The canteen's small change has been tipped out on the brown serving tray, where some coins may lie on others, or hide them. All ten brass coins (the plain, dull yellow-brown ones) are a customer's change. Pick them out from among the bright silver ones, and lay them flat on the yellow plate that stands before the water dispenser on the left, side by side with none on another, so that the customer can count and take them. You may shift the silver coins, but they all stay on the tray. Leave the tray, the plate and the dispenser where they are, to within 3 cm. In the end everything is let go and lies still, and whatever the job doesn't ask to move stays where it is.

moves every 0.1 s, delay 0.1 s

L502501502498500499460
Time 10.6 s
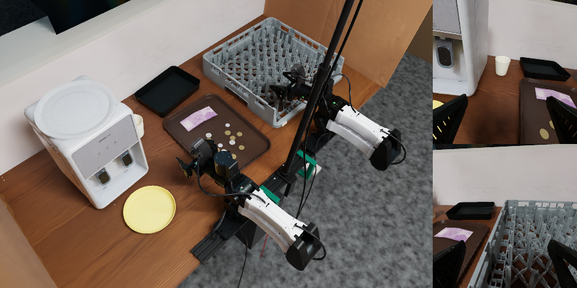C553 R562735506423508563563502577094 L476736421429510570568485571093

L504502504496501497460
L507501507493501495461
L508496508491501494478
L508488508491500494490
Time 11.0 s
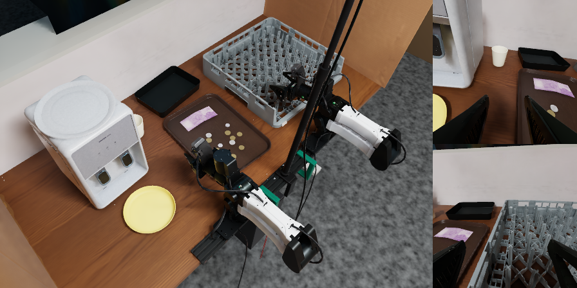C553 R562735506423508563563502577094 L478741424433521572571486570037

L507487508491498494500
L506488508491498494500
L505489508492497494500
L504489508492497494500
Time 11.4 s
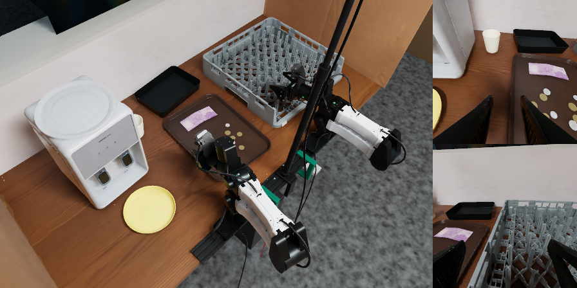C553 R562735506423508563563502577094 L484742428440541569573491568032

L505489509492498494500
L506489511492498493500
L507488512492498493500
L508488514492498492500
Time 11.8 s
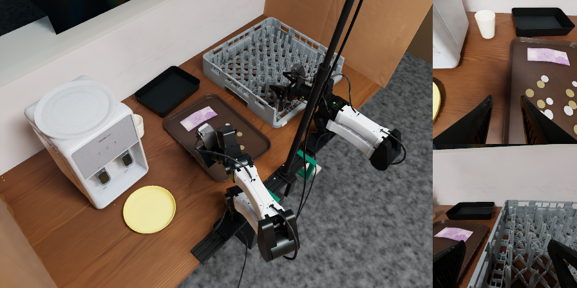C553 R562735506423508563563502577094 L487744430446555563574495567032

L508489515493498492500
L508489516493499492500
L509490517492499492500
L511490518492500491500
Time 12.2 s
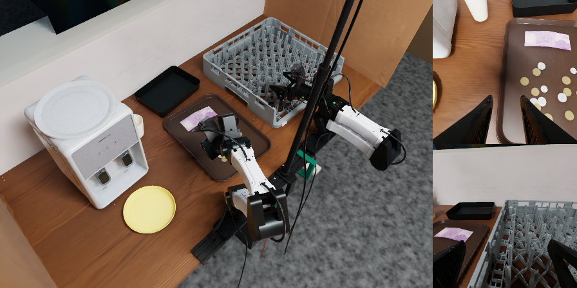C553 R562735506423508563563502577094 L491745433453571553574498567032

L512491520492501490500
L514492521492501489500
L516492522492502489500
L517493523492502488500
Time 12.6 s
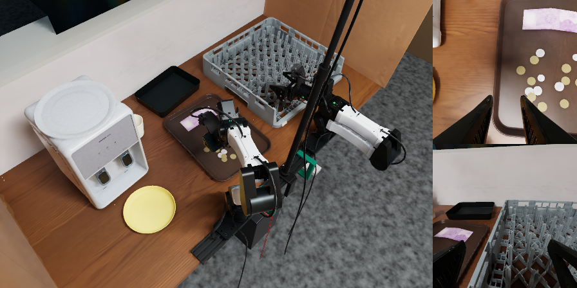C553 R562735506423508563563502577094 L495746438464585538575503566032

L517494523491502488500
L517495523491502488500
L518495523491503488500
L518496522491503488500
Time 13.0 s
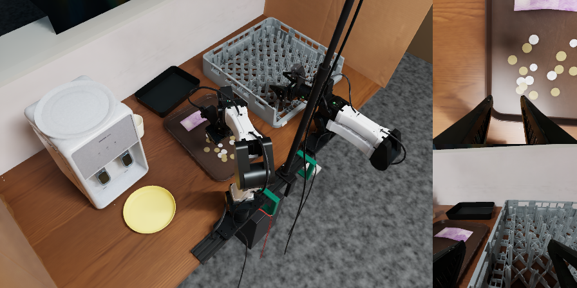C553 R562735506423508563563502577094 L500747442475594523577505563032

L518497523492503488500
L518497522492502488500
L517497520493502489500
L514497518496501491500
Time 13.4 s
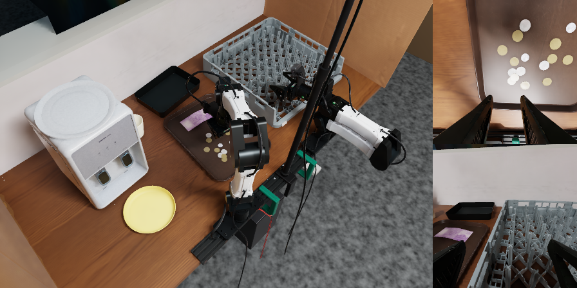C553 R562735506423508563563502577094 L504748446486598511579505561032

L512497516497501492500
L511497514497501493500
L511497514497501494500
L510497514497502494500
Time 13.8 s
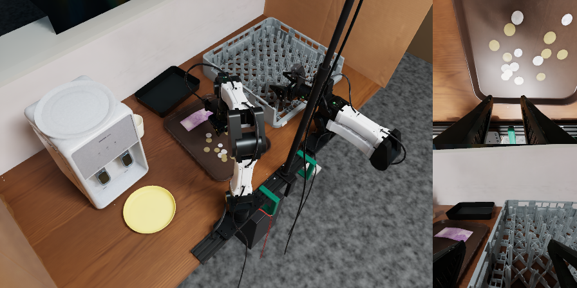C553 R562735506423508563563502577094 L507748449493600504580504560032

L510497513497502494500
L509497513497502494500
L508497511499501496500
L506497510
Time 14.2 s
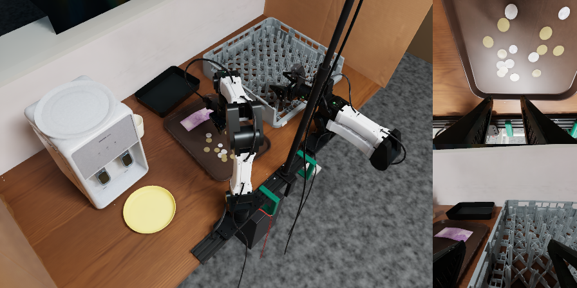C553 R562735506423508563563502577094 L509749451498600497581503559032

L504496508
L503496507
L503497507
L503497506
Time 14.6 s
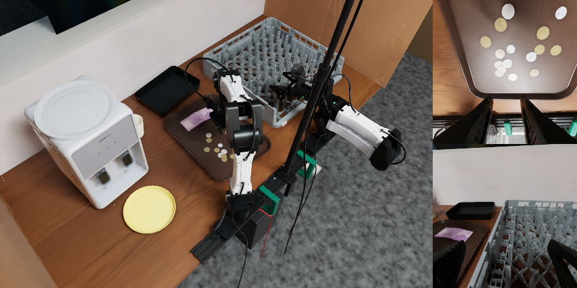C553 R562735506423508563563502577094 L509748451499600498581502559032

L503498505
L502499503
hold
hold
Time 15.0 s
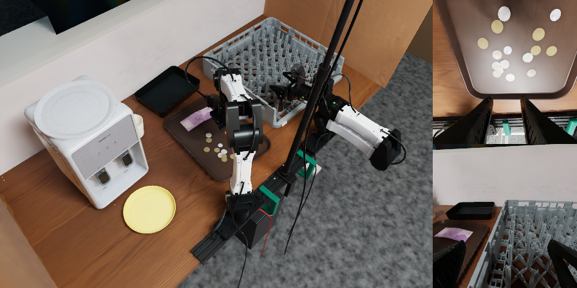C553 R562735506423508563563502577094 L510748453500600499581501558032

hold
L501499505500504500500
L501500510501507500500
L502500518501514500500
L503501524501520501500
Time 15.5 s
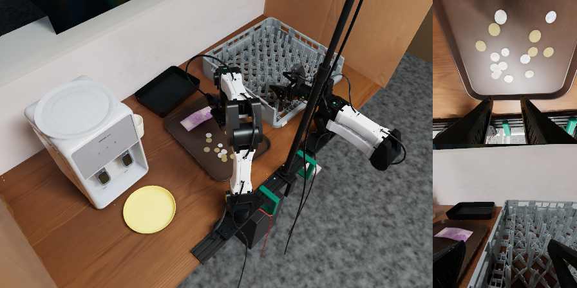C553 R562735506423508563563502577094 L510748455500600499583501556032

L504500529502524501500
L504501529502526501500
L503500529502527501500
L503500530502528501500
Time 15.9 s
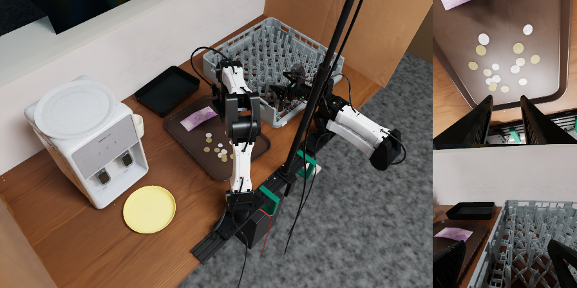C553 R562735506423508563563502577094 L512748465499600502593500536032

L504504529502529501500
L504509529503529501500
L503522518501521501500
L502532511501514501500
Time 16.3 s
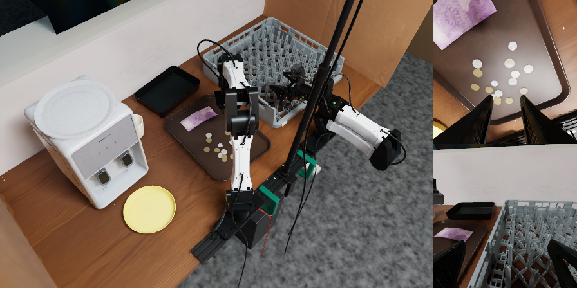C553 R562735506423508563563502577094 L513750475499600504599500510032

L501539502500507500500
L501542492496504500500
L500536489495502500500
L500531491496502500500
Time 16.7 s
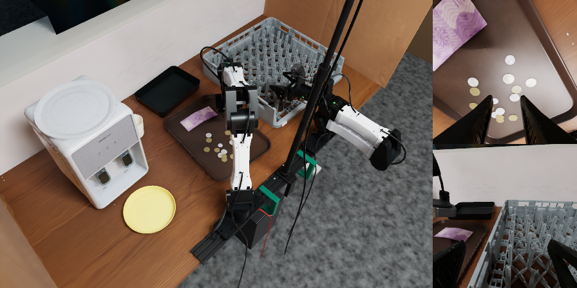C553 R562735506423508563563502577094 L513760478499600507600500503032

L500526492
L500525492
L500523491497501500500
L500520492
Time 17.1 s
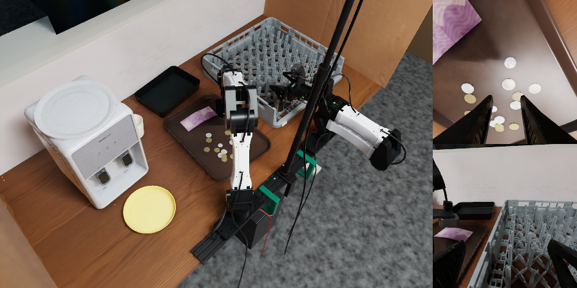C553 R562735506423508563563502577094 L513766478499600507600500502032

L500517491
L500517492
L500517492
L500518492
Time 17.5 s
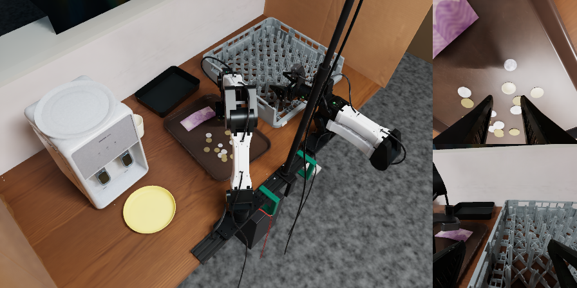C553 R562735506423508563563502577094 L513769478499600507600500502032

L500517491497501500500
L500514491
L500511492
L500510493
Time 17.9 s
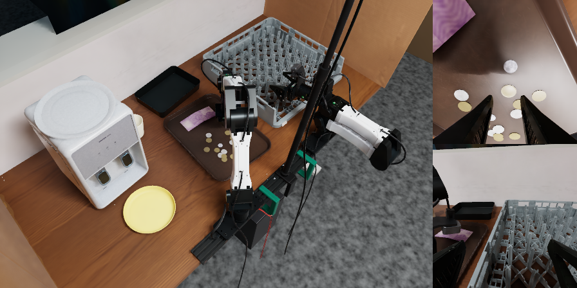C553 R562735506423508563563502577094 L513771478500600506600500502032

L500509493
L500508493
L500504496
L500502499
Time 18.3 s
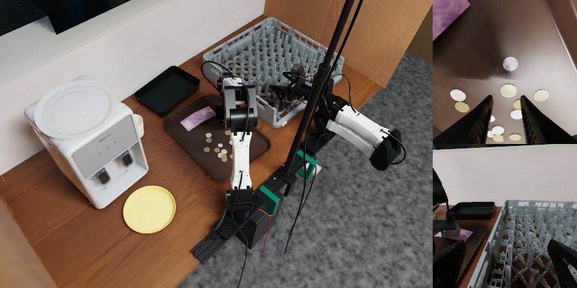C553 R562735506423508563563502577094 L513773476500600505600500501032

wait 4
L500506497498500500500
L500512495497500500500
L500511495497500500500
L500511495497500500500
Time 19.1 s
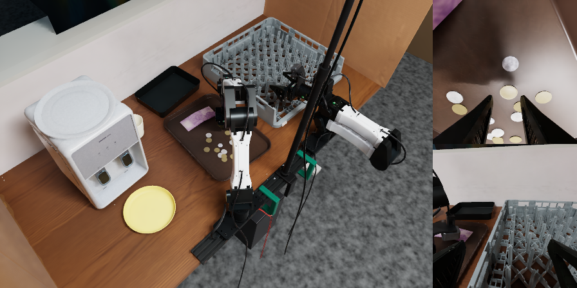C553 R562735506423508563563502577094 L513776475500600503600500501032

L499509497497500500500
L499510496497500500500
L499507497
L499505498498500500500
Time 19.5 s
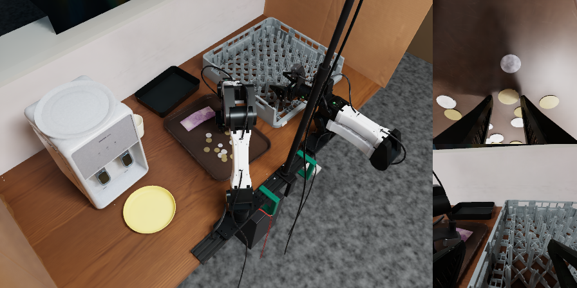C553 R562735506423508563563502577094 L514779474500600499600500501032

L499505498
L499507498498500501500
L499508497497500501500
L499510496497499500500
L499510497497499500500
L500510496497500500500
L499510497497500501500
L499510497497500501500
L499510497497499500500
L500510497497500500500
L500510497497500500500
L499510496497500500500
L499510497497500501495
L499510497497500501495
L499510496497499501492
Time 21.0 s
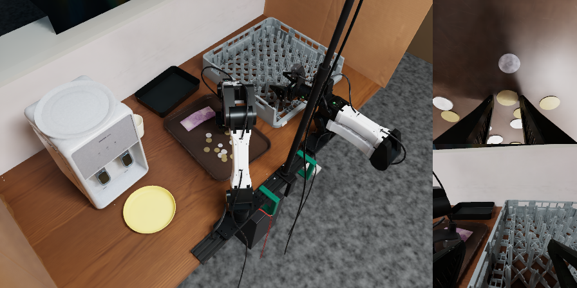C553 R562735506423508563563502577094 L514780473501600498600499501029

L498510496497499501492
L497510496497499501493
L497510496497499501495
L497510496497499501495
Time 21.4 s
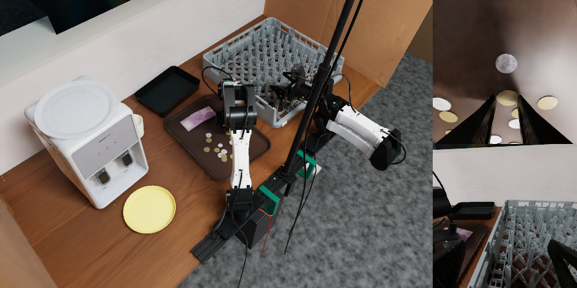C553 R562735506423508563563502577094 L514780474501600498600499500025

L496501499499499501506
L496493502502499501500
L497484505504499501500
L497476507507499501500
L496469509509499501500
L496463510510499501500
L496468509509499501500
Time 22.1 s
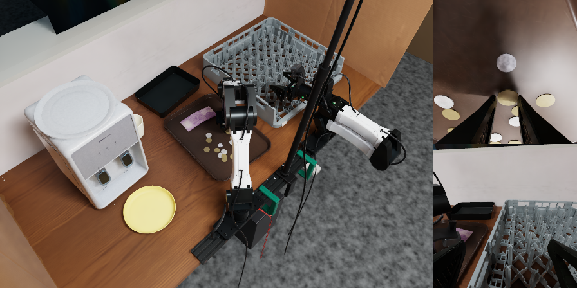C553 R562735506423508563563502577094 L514777474501600501600499500025

L496476507507499501500
L496482505505499501500
L496483504504499501500
L496483504504499501500
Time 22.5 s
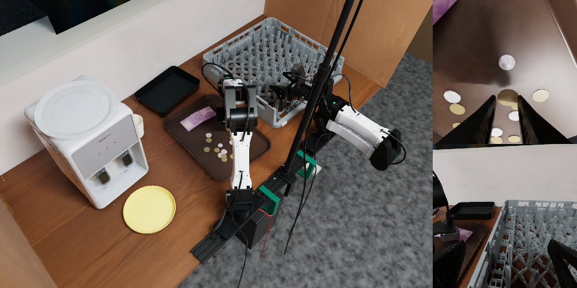C553 R562735506423508563563502577094 L514775475501600504600499500025

L496483504504499501500
L497484504504499501500
L498489503
L499494502
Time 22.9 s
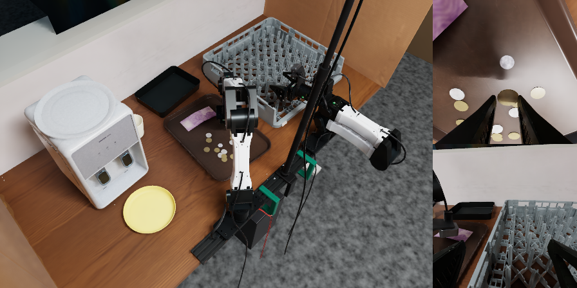C553 R562735506423508563563502577094 L514771476501600507600499500025

L499498501
L499499502
L499499502
L499499502
L499499502
L500499502
hold
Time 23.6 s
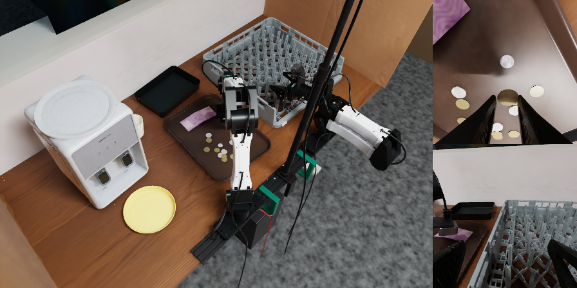C553 R562735506423508563563502577094 L514770476500600508600499500025

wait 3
L496500495
L492499490
L485497478
L478497467498501500500
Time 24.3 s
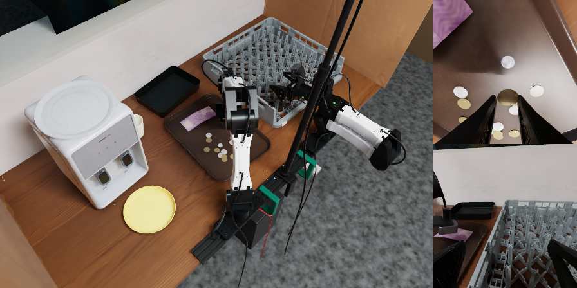C553 R562735506423508563563502577094 L514769476500600509600500501025

L474498461
L475500459498503500500
L484503469498503499500
L485504470498504499500
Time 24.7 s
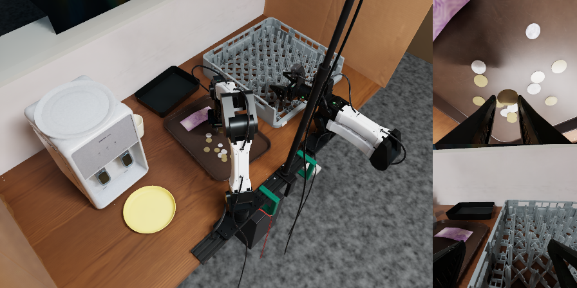C553 R562735506423508563563502577094 L504766464499600508600501502025

L484505465498504499500
L486506468497503499500
L486505468498503499500
L487506464498504498500
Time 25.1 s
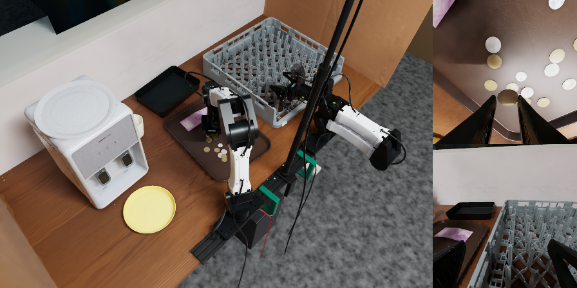C553 R562735506423508563563502577094 L500765456499600507600501501025

L488507466498503498500
L488506466498504498500
L488507462498504498500
L489508462498504498500
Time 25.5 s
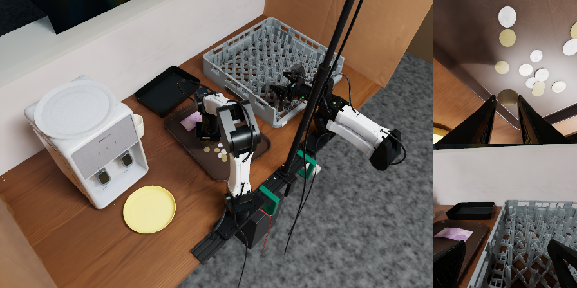C553 R562735506423508563563502577094 L494765447499600506600501501025

L489507461498504498500
L489508460498505498500
L490508461498504497500
L490508460498505497500
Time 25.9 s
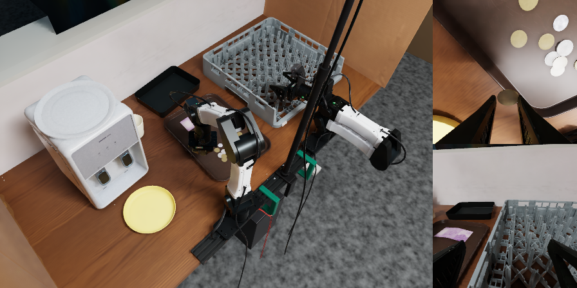C553 R562735506423508563563502577094 L488764435498600506600502501025

L490509458497505497500
L496509466497505496500
L496509467497506496500
L495509464497506496500
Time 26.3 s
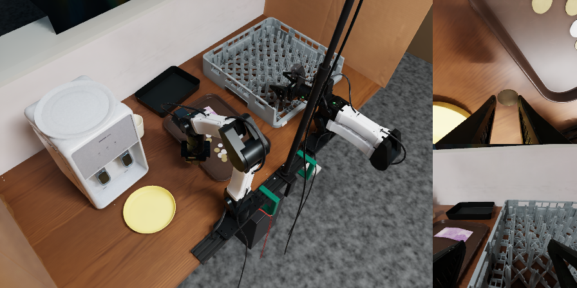C553 R562735506423508563563502577094 L482764425497600505600503501025

L493509459498505496500
L493508460498506496500
L494509463498506496500
L494509466498507495500
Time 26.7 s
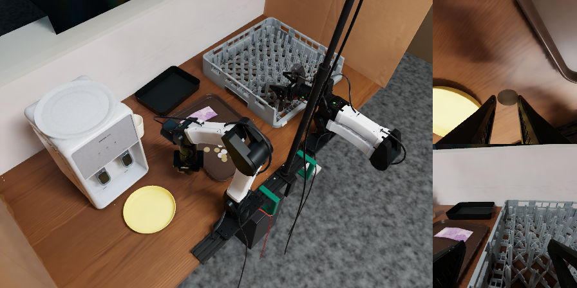C553 R562735506423508563563502577094 L475764412496600504600504501025

L494509468498507495500
L493509470499506495500
L490509472499506496500
L489509473499506495500
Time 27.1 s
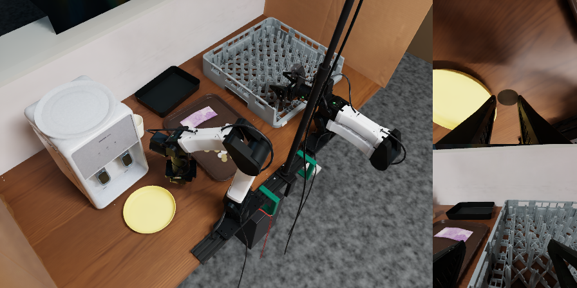C553 R562735506423508563563502577094 L470764403497600503600503500025

L485509475499506495500
L480507477499506496500
L476506476500506497500
L473506475500506497500
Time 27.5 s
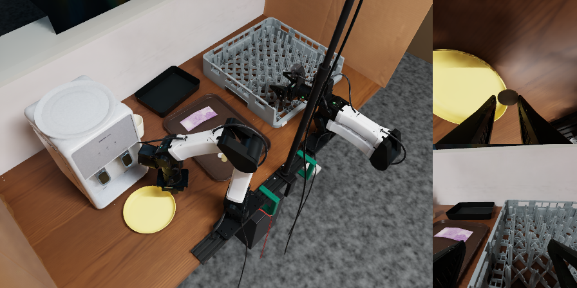C553 R562735506423508563563502577094 L463765394498600501600502499025

L472506474499506497500
L471507474499506497500
L480507480500505497500
L480508479500505496500
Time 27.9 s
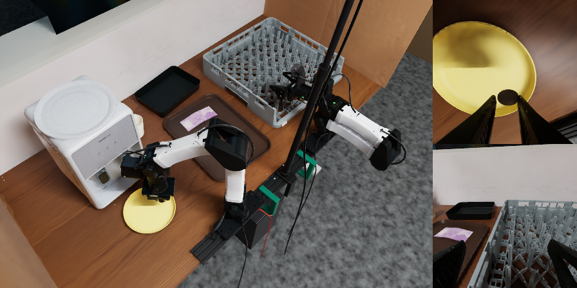C553 R562735506423508563563502577094 L451765385498600500600502497025

L479508480500505496500
L477508479500504496500
L489509486500504496500
L491509489500503497500
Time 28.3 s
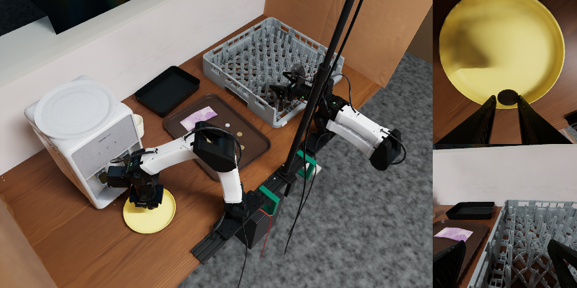C553 R562735506423508563563502577094 L443764379498600500600502495025

L492509489500503496500
L490509488501502496500
L492510489501502496500
L495510491501502496500
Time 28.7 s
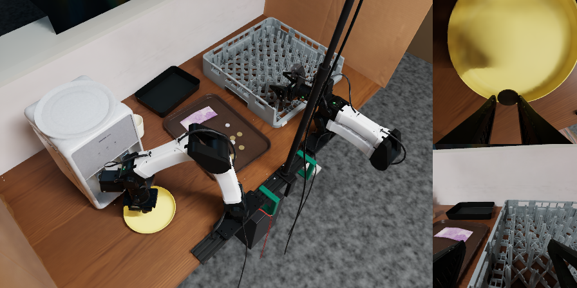C553 R562735506423508563563502577094 L440764376498600499600502494025

L498510494501502496500
L498510494501501496500
L498510494501501496500
L497511493501501496500
